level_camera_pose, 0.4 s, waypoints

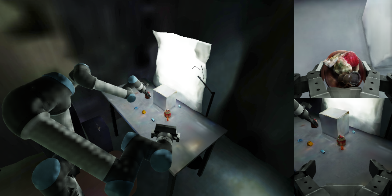R 102 581 537, 19 41 89, 98 1 -21, 85. L 5 803 1224, 49 81 33, 56 0 -83, 53. Camera 873, 0 57 82, 100 0 0
R525645384519541589598501479085 L501701556549581533556500417053

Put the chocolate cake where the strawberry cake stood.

L506710573547581535559500419013
